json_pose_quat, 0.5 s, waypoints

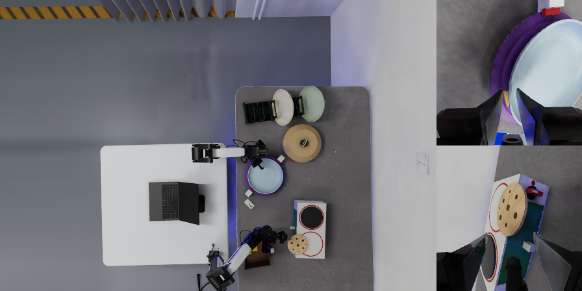R 385 -172 128, 87 -27 -41, -47 -19 -86, 65. L 240 236 52, 23 -35 -91, 53 -74 42, 19. Camera 63 333 2005, -1 0 -100, 100 -2 -1
{"right": {"position": [0.385, -0.172, 0.128], "rotation": [0.246, -0.602, 0.586, -0.483], "gripper": 0.065}, "left": {"position": [0.240, 0.236, 0.052], "rotation": [0.206, 0.931, 0.297, 0.061], "gripper": 0.019}}

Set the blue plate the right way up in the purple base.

{"right": {"position": [0.386, -0.173, 0.128], "rotation": [0.325, -0.465, 0.645, -0.511], "gripper": 0.066}, "left": {"gripper": 0.020}}
